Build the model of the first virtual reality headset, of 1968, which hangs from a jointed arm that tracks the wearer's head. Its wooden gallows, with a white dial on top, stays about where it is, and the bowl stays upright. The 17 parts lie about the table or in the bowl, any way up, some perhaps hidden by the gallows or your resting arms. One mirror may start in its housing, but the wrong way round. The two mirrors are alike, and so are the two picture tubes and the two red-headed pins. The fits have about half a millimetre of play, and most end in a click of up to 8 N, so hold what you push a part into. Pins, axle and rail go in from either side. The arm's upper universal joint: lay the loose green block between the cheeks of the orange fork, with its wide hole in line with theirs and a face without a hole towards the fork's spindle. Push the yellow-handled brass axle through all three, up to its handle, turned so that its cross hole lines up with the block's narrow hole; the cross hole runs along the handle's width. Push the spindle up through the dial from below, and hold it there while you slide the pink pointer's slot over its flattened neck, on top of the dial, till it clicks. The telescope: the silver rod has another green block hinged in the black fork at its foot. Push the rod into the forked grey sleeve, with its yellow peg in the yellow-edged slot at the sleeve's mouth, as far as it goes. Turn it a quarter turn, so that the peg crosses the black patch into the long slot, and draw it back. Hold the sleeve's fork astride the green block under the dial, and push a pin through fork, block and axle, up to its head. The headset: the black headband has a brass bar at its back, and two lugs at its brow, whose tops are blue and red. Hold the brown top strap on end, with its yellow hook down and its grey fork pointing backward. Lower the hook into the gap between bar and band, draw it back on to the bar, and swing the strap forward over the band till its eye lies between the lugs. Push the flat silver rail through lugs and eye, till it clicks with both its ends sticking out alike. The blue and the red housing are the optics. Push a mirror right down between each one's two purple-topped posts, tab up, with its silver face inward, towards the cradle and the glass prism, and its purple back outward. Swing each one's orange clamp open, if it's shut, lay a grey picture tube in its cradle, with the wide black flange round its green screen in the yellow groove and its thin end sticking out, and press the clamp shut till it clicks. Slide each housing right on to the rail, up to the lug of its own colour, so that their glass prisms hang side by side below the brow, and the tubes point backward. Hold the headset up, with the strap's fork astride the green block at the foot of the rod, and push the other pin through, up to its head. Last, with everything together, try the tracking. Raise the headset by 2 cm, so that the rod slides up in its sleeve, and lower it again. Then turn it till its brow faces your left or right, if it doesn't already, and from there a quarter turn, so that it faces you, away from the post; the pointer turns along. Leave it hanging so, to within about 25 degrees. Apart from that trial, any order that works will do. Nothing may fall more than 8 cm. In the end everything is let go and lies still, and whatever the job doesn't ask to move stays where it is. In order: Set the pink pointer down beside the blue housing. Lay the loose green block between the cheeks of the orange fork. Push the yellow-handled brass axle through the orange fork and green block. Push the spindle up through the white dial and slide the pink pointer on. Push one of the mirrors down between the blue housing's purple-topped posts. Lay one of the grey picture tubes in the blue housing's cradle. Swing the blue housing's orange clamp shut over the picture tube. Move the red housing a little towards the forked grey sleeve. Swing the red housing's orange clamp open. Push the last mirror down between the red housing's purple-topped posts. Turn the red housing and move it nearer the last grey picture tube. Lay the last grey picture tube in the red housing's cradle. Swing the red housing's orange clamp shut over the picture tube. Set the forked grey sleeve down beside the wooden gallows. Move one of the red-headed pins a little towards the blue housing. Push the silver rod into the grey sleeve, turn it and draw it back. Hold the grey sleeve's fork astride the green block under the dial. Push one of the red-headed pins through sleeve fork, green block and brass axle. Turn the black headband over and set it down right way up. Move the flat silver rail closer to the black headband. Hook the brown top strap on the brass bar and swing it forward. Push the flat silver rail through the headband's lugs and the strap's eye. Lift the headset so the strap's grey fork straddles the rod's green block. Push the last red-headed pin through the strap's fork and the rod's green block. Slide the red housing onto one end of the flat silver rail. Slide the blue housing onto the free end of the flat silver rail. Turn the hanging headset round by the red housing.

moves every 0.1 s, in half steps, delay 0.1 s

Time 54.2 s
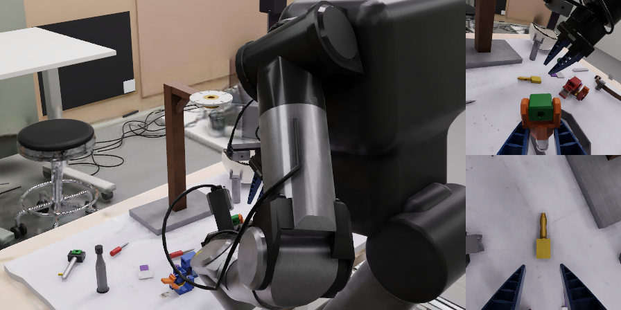C523 R511683589464593490471499596038e596591604 L503668538507521597594466501022e520612422

R498500498
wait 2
R496510499
R494518499
R494520497
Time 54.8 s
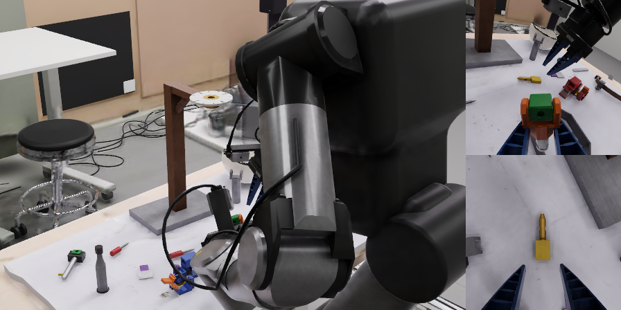C523 R510684589463592490472499596038e595592604 L503668538507521597594466501022e520612422

R496520498
R496518498
R498516498
R498514498
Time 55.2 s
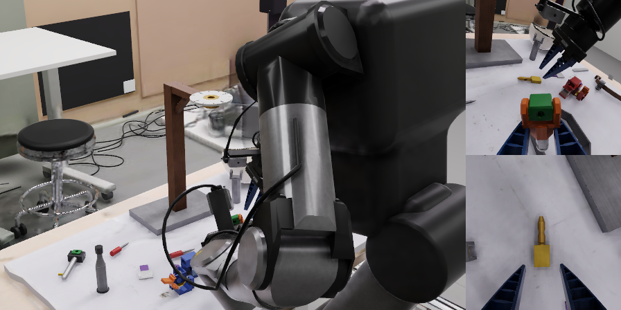C523 R509687589463592490472500596038e593594603 L503668538507521597594466501022e520612422

R498514500
R498512498
R498512498
R498512498
